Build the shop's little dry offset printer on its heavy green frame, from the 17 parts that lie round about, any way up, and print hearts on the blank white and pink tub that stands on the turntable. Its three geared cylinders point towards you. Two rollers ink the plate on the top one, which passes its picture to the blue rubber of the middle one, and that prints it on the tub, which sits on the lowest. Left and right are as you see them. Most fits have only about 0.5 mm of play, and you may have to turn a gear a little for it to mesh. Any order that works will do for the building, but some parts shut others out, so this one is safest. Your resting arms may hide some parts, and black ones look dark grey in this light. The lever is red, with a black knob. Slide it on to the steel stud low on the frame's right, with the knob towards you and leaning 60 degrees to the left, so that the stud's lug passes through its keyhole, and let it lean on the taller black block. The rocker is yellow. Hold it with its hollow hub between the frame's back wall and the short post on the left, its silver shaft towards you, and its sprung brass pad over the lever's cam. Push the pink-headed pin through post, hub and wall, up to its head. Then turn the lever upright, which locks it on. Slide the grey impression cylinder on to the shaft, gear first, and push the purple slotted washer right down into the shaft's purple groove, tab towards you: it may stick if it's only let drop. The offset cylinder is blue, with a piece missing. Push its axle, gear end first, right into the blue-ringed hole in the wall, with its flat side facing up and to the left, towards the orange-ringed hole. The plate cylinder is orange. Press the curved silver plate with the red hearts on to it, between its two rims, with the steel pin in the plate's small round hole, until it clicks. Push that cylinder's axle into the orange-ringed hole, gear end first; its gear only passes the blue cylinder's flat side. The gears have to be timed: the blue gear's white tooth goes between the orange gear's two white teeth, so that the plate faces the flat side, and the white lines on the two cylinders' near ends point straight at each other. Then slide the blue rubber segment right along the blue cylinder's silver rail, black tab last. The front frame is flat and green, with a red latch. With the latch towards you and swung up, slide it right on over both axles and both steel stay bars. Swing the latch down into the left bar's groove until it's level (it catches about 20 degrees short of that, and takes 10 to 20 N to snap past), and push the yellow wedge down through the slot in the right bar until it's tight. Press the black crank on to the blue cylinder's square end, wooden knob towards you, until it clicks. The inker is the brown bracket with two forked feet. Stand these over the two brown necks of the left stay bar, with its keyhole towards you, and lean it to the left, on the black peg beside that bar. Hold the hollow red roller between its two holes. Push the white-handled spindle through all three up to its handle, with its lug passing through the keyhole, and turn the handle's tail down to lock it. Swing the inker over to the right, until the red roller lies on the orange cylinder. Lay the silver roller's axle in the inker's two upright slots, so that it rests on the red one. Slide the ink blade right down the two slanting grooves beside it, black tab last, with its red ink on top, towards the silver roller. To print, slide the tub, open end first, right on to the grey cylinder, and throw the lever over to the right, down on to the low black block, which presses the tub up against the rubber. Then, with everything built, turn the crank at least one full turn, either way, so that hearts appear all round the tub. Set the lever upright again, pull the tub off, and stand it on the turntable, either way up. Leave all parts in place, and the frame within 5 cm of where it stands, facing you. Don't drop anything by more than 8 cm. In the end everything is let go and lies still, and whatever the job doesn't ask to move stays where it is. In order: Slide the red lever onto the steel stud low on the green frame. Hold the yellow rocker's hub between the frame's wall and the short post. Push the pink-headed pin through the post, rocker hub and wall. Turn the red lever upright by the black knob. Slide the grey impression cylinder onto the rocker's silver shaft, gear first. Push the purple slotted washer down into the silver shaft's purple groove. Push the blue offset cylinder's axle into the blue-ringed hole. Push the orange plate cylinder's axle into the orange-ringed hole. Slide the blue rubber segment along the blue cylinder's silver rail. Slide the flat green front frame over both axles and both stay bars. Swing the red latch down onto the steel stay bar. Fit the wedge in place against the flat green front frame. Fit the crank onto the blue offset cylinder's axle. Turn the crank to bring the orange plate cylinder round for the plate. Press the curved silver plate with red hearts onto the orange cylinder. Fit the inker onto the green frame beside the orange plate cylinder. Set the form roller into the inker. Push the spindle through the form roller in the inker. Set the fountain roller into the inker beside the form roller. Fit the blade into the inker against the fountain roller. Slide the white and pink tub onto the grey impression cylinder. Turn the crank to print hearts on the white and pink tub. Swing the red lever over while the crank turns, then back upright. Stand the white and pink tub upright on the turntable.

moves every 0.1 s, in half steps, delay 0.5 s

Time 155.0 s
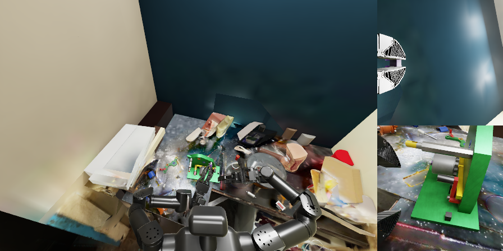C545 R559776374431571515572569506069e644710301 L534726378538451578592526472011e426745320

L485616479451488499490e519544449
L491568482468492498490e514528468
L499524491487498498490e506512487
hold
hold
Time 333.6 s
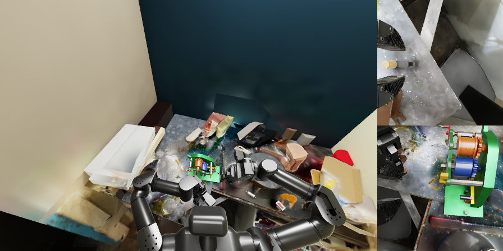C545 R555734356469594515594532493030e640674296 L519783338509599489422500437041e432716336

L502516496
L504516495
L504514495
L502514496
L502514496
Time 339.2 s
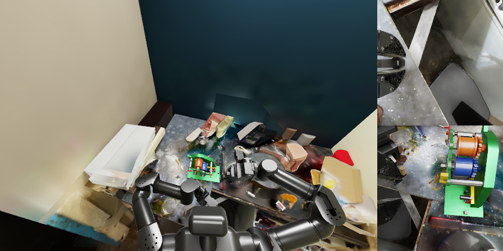C545 R555734356469594515594532493030e640674296 L531787338526597496427516434019e434719337

L540500516512486474490e499516494
L534500517513484476490e499516494
L527496519516484476490e499516494
L524492516514486477490e499516494
L521488515514486477490e499516494
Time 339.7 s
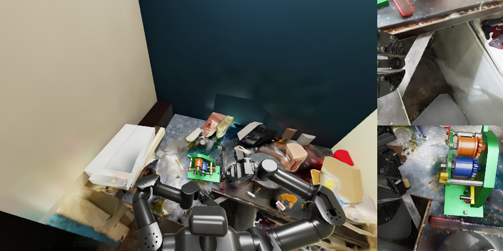C545 R555734356469594515594532493030e640674296 L543788342547587510441540430019e433723336

L514486520515484479490e499516494
L508486516514484480490e499516494
L504484514515486482490e499514494
L499484514514486485490e499514494
L497486511512486486490e500512496
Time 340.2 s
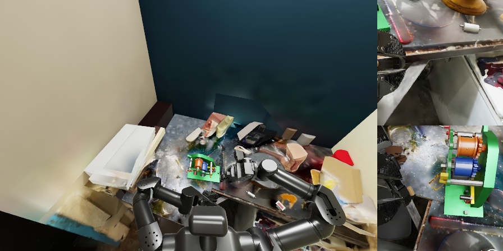C545 R555734356469594515594532493030e640674296 L551786349563571531464562430019e433727334

L496484509511488487490e500510496
L497484507510492489490e500510496
L496486505511492491490e500508496
L493490504508492493490e498508497
L496494500504496495490e498504497
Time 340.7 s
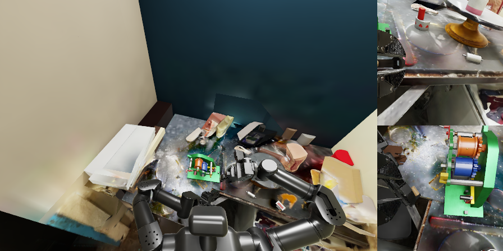C545 R555734356469594515594532493030e640674296 L552781354568555549485576436019e433730333

L500494500e499502498
Le499500498
hold
hold
hold
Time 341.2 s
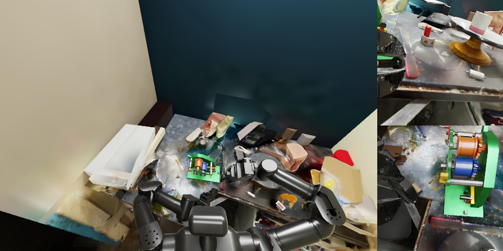C545 R555734356469594515594532493030e640674296 L551777355568545558495581442019e433732332

hold
L502496503501498495490e500508496
L509484511505492485490e502528487
L511474522506482475490e507556473
L505466532507472465490e510578459
L490464538509462460490e515592442
L466472541509454460490e515598428
L441484538509448464490e514596415
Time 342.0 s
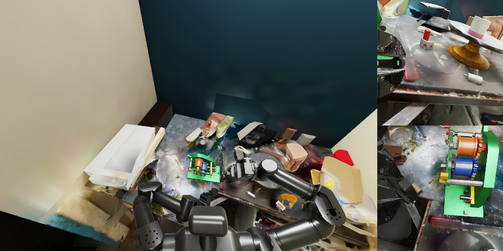C545 R555734356469594515594532493030e640674296 L551775356569540560501583444019e433737329

L417500533508446470490e515586407
L407514520505448476490e512572407
L408522510502452485490e510556415
L424522501501462490490e510540431
L452516498501478495490e504522456
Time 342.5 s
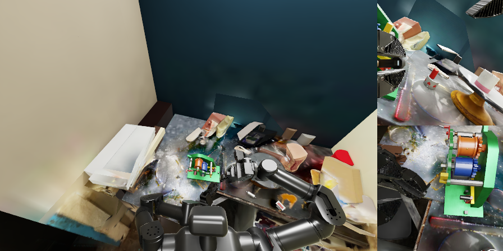C545 R555734356469594515594532493030e640674296 L545765367551510586547580463019e435755316

L483510499501492497490e503510482
L496504500
hold
hold
hold
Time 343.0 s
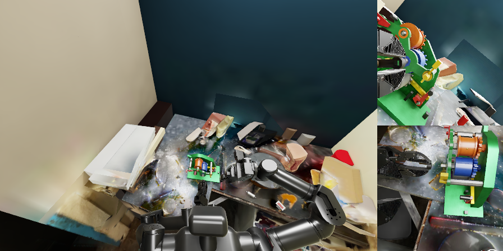C545 R555734356469594515594532493030e640674296 L525767370517501599566574488019e437769298

hold
L499500503
L501500506
L501500506499500498490
L502500508500500496490
L502500508
L502502508499500498490
L502502508
L502502508498500497490
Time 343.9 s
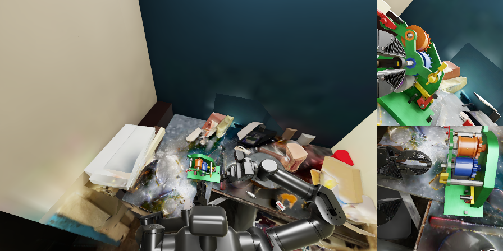C545 R555734356469594515594532493030e640674296 L524768370516501599567573488019e437769296

L504500507
L504500507500500496490
L503502505
L501502506498500497490
L501502506
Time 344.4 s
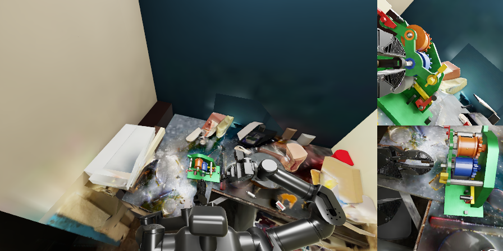C545 R555734356469594515594532493030e640674296 L524768372516501599569571488019e437769296

L504502507501500497490
L504504507500502496490
L504502507
L500500507
L502500508501500497490
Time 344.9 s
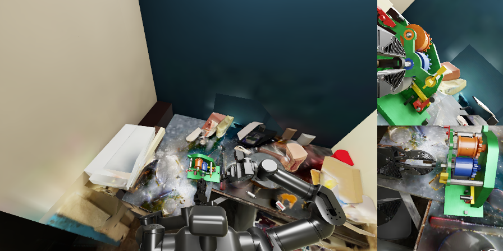C545 R555734356469594515594532493030e640674296 L524768374515501599571569488019e437769297

L503500505
hold
hold
hold
hold
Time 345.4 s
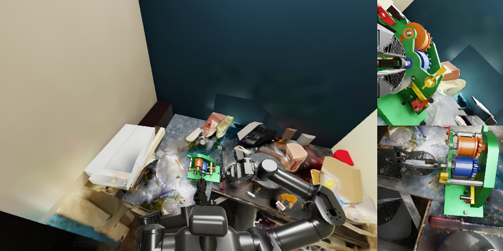C545 R555734356469594515594532493030e640674296 L525768376516500599573567488019e437769297

hold
L500500500499500498490
L501500502
L502500503
L502502503
L501502506
L501502506
L503502505
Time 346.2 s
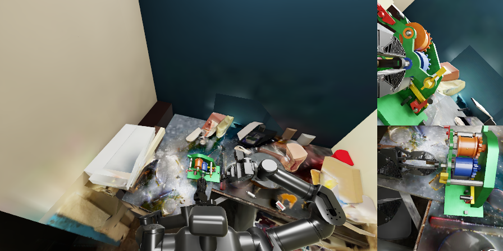C545 R555734356469594515594532493030e640674296 L525768376516500599574567488019e437769297

L503502505
L503500505
L501500506
L501500506
L501500506
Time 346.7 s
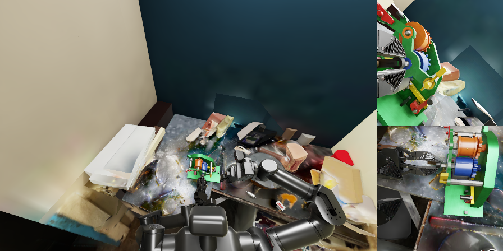C545 R555734356469594515594532493030e640674296 L525768377516500599574566488019e437769297

L501500506
L501500509
L501500509
L501500509
L502500508
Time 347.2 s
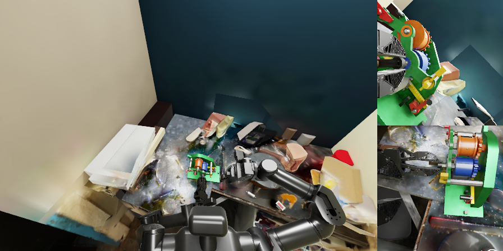C545 R555734356469594515594532493030e640674296 L526768379516500599574566488020e438769298

L502500508
L500500507
L501500506
L501500506
L501500506
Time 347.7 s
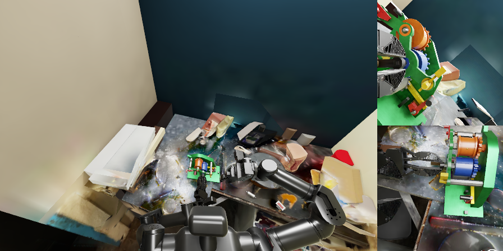C545 R555734356469594515594532493030e640674296 L526768380516500599574566488020e438769299

L501500506
L501500506
L501500506
L500500507
L500500507
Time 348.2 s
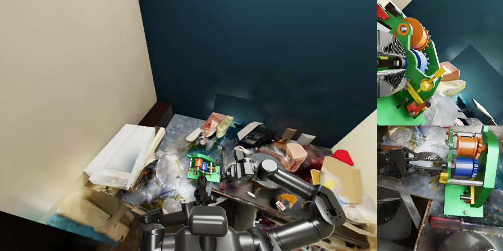C545 R555734356469594515594532493030e640674296 L526768382516500599574566488020e438768300

L500500500
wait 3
L500500500500500500522
L500500500500500500522
L500500500500500500519
L500500500500500500508
hold
hold
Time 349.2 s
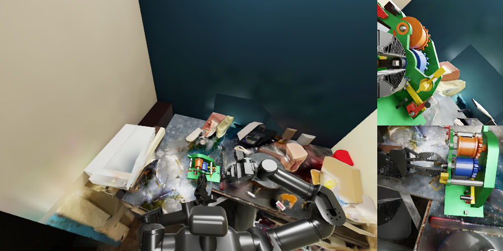C545 R555734356469594515594532493030e640674296 L526768383516500599574566488021e439768300

hold
hold
hold
hold
hold
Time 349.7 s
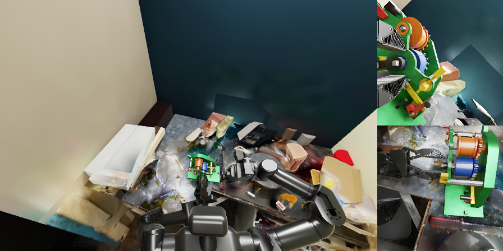C545 R555734356469594515594532493030e640674296 L526768383516500599574566488040e438768300

hold
L498500489
L496500477
L495502468
L497504476
L496504477496500493500
L492504475494498490500
L491506473493498488500
L493504481495500491500
L491506485491498485500
L489506486487496478500
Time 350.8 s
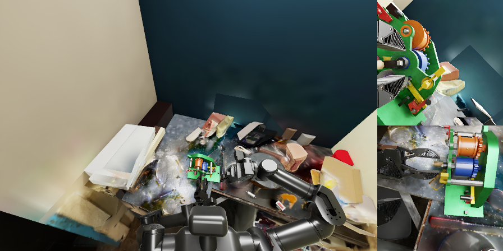C545 R555734356469594515594532493030e640674296 L526768378516500599575565488040e438769297

L488506488488496479500
L487504489488496479500
L487506489487496478500
L489506490490496480500
L489506490491496482500
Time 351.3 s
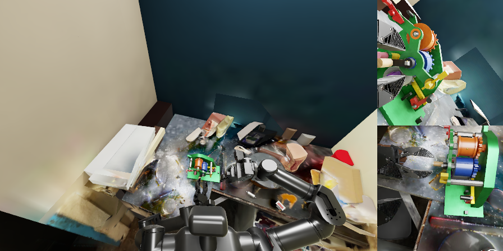C545 R555734356469594515594532493030e640674296 L524769373515506599583553484040e436771291

L489506490489498481500
L489504490490498483500
L491504493492498486500
L493506492493498488500
L493504492493498488500
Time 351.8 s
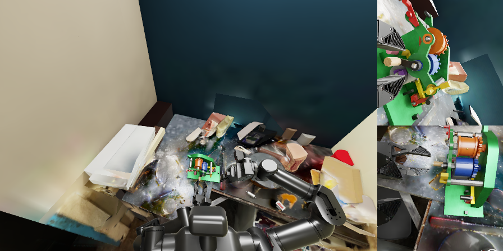C545 R555734356469594515594532493030e640674296 L522770370513513598592535483040e435773284

L496504493493498488500
L496502493493498488500
L496504493493498488500
L497502495494500490500
L496502493495500491500
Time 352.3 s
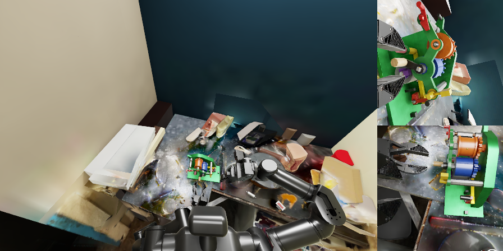C545 R555734356469594515594532493030e640674296 L520771369514518597596522483040e434773279

L494502494494498490500
L496504493493498488500
L494502494494498490500
L496504493494500490500
L496504493494500490500
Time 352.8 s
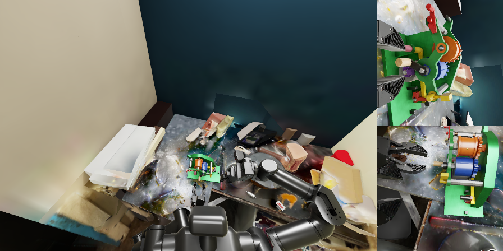C545 R555734356469594515594532493030e640674296 L519771368514522597598512483040e434773276

L497502495496498493500
hold
hold
hold
hold
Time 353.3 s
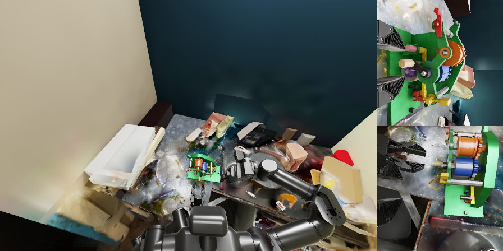C545 R555734356469594515594532493030e640674296 L518772367515526595599501484040e433773273

L502504508
L505506516
L504508519
L504506519
L503504512
L502502511
L503504512
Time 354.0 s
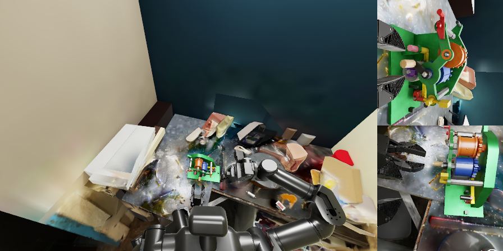C545 R555734356469594515594532493030e640674296 L518773367515527595599500485040e434774272

L502504515
L501504513
L502502511
L502502511
L503502510
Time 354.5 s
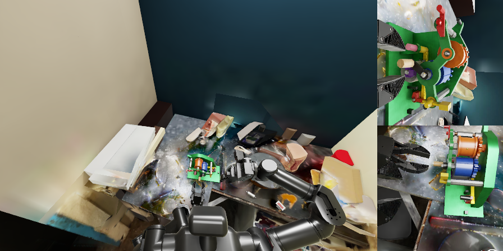C545 R555734356469594515594532493030e640674296 L519774371515526595599500485040e435774274

L502504511
L502504508
L501502509
L502502508
L502502508
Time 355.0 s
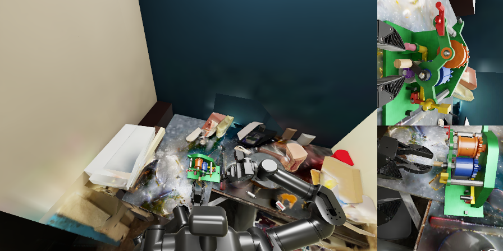C545 R555734356469594515594532493030e640674296 L519775373515526595599500485040e436774275

L502502508
L501502509
L501502509
L502502508
L502502508
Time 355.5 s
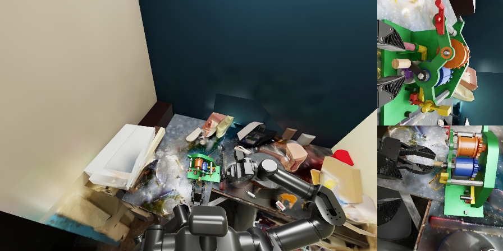C545 R555734356469594515594532493030e640674296 L519775375515527595599500485040e436774276

L501502506
L500500504501502502460
L501500502500502500460
L500502500500500500470
L500502500501500502485
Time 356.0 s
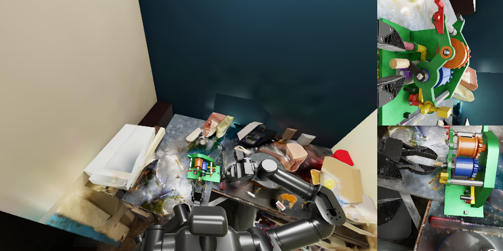C545 R555734356469594515594532493030e640674296 L520776376515526595599500485040e437774277

L498502501501500502485
L500502500500500500485
hold
hold
hold
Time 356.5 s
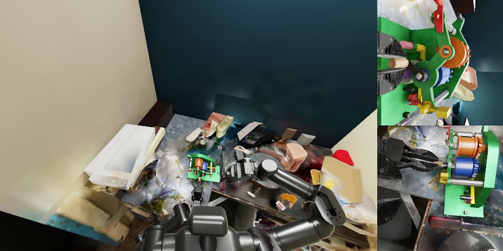C545 R555734356469594515594532493030e640674296 L520775377515526595599500484016e437774277

hold
L502502499
L504504500
L504504500
L506506499
L504504500
L504504500
L506504499
L509504499
L509504499
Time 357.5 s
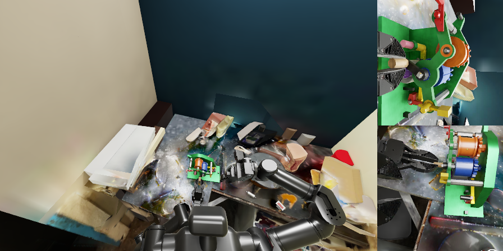C545 R555734356469594515594532493030e640674296 L521776377515526595599500484016e438775277

L506504499
L504502500
L504502500
L504502500
L507502500
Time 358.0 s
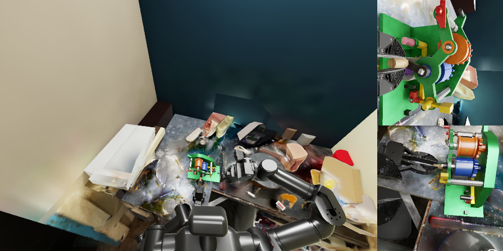C545 R555734356469594515594532493030e640674296 L522777377516526595599500484016e439775277

L507502500
L507500500
L506500499
L507500500
L507500500
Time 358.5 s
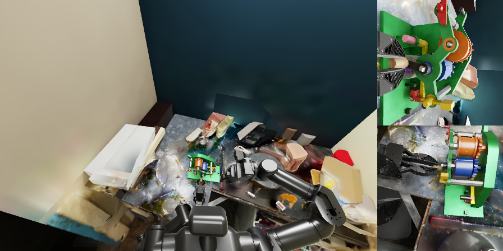C545 R555734356469594515594532493030e640674296 L523777376515526595599499484016e440775277

L507500500
L507500500
L507500500
L504500500
L504500500
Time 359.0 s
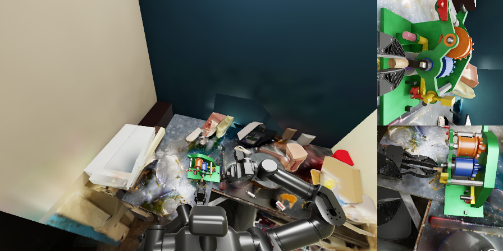C545 R555734356469594515594532493030e640674296 L525777376515526595599499484016e441776278

L506500499
L509498499
L509498499
L507498500
L506498499
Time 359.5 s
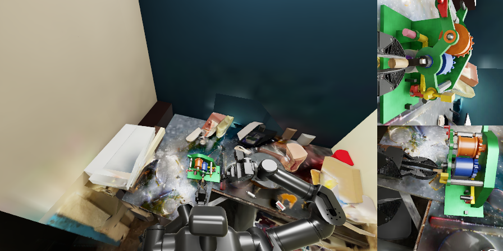C545 R555734356469594515594532493030e640674296 L526777376515526595599499484016e443776278

L506498499
L507498500e501498513
L507498500e500498516
L509496499
L504498500
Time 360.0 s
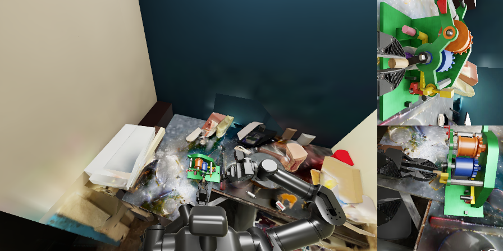C545 R555734356469594515594532493030e640674296 L528777376515526595599499484016e444776279

L504498500
L504496500
L507496500
L509494499
L507494500
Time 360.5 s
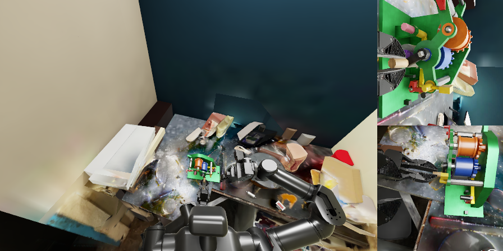C545 R555734356469594515594532493030e640674296 L530776375515526595599500484016e445776280

L506494499e500496516
L506494499e499496517
L505494501
L505496501
L505496501
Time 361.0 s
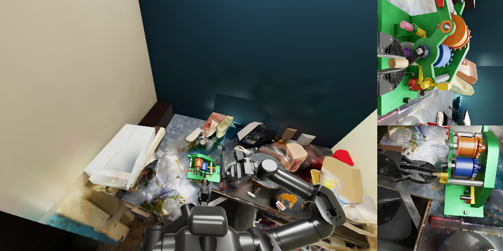C545 R555734356469594515594532493030e640674296 L531776375515526595599500484016e446776281

L504496500
L504494500
L504494500
L504492500
L504492500e499496514
